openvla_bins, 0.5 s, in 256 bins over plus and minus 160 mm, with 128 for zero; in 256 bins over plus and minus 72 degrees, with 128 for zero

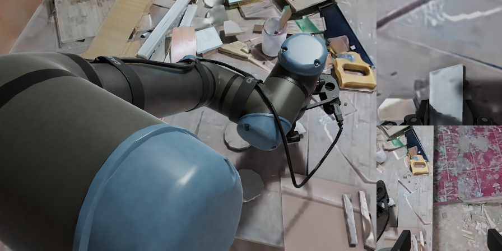R 424 -40 348, 21 2 98, 96 16 -21, 88. L 229 9 822, 16 41 90, 13 89 -43, 47. Camera 767, -13 -49 -86

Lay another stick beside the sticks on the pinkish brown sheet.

128 128 128 128 128 128 255 126 121 115 129 128 128 83
